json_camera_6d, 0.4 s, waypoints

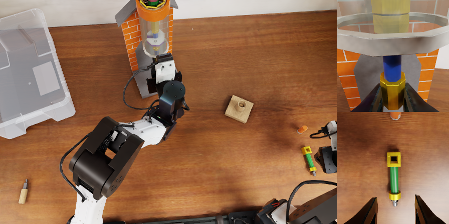R 452 130 813, -3 12 99, 99 -13 5, 35. L -33 -158 853, -26 -87 43, 97 -24 9, 20. Camera 893, 0 -37 -93
{"right": {"position": [0.452, 0.130, 0.813], "rotation": [-0.134, -0.985, 0.112, 0.990, -0.129, 0.048], "gripper": 0.035}, "left": {"position": [-0.033, -0.158, 0.853], "rotation": [-0.023, -0.436, -0.900, 0.966, -0.242, 0.093], "gripper": 0.020}}

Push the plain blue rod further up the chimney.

{"right": {"position": [0.452, 0.130, 0.813], "rotation": [-0.134, -0.985, 0.112, 0.990, -0.129, 0.048], "gripper": 0.036}, "left": {"position": [-0.034, -0.164, 0.841], "rotation": [-0.040, -0.420, -0.907, 0.966, -0.249, 0.073], "gripper": 0.008}}
